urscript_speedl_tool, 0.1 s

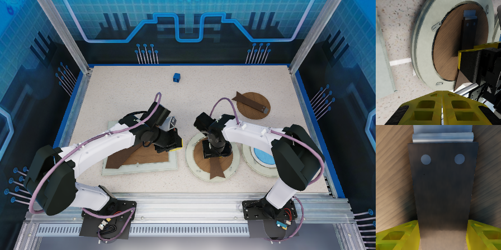R 108 809 317, 0 100 0, 100 0 10, 39. L -34 725 321, 60 80 3, 79 -61 8, 0. Camera 844, 0 87 50, 100 0 0

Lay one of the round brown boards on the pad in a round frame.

speedl(in_tool([0.001, -0.003, -0.004, 0.05, 0.06, -0.02]), a=5) # right
rq_move(113) # right
speedl(in_tool([0.000, 0.000, 0.000, 0.00, 0.00, 0.00]), a=5) # left
rq_move(255) # left
